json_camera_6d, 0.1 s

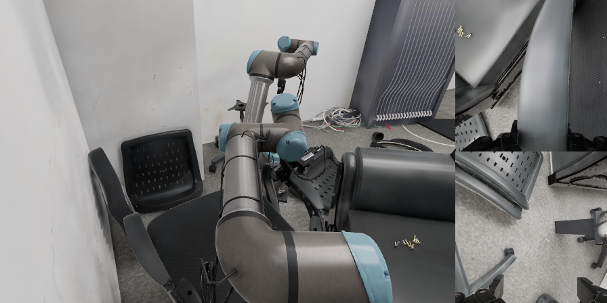R 310 -333 1833, -16 98 7, -28 2 -96, 88. L 223 94 1032, 22 73 65, -85 46 -23, 51. Camera 1322, 0 -82 -57
{"right": {"position": [0.310, -0.333, 1.833], "rotation": [0.946, 0.174, -0.275, -0.282, 0.018, -0.959], "gripper": 0.088}, "left": {"position": [0.223, 0.094, 1.032], "rotation": [0.469, 0.501, -0.728, -0.855, 0.465, -0.231], "gripper": 0.051}}

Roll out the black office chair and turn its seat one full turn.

{"right": {"position": [0.310, -0.333, 1.833], "rotation": [0.946, 0.174, -0.275, -0.282, 0.018, -0.959], "gripper": 0.088}, "left": {"position": [0.211, 0.081, 1.051], "rotation": [0.559, 0.471, -0.683, -0.803, 0.513, -0.303], "gripper": 0.011}}
